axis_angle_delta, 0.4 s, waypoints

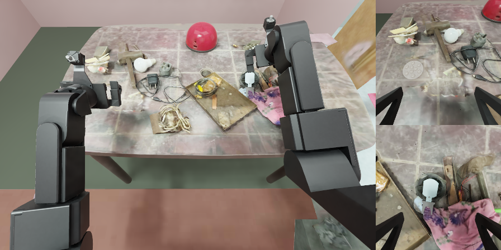R 675 -229 134, 43 -11 -89, 7 -99 15, 99. L 564 287 142, 81 -1 -58, -1 -100 0, 99. Base. Camera 219 26 529, 49 0 -87, 1 -100 0

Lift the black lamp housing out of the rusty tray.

right position: 2.2 2.5 -1.9; rotation: -0.24 0.96 0.15 6.5
left position: 0.1 0.0 0.3; rotation: 0.00 -1.00 -0.01 0.6
